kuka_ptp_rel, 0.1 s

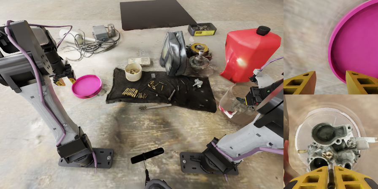R joints -48 85 60 -51 -11 -46, 222 -431 98, 30 -4 -95, -3 -100 3, 7. L joints 28 115 90 -66 0 4, 330 408 69, -1 0 -100, 42 -91 0, 36. Camera -107 5 553, 61 4 -79, 5 -100 -1

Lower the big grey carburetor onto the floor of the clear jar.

R: PTP_REL {A1 0.01, A2 -0.07, A3 0.00, A4 0.09, A5 0.03, A6 -0.03}
R: GRIP(0.0)
L: GRIP(34.8)
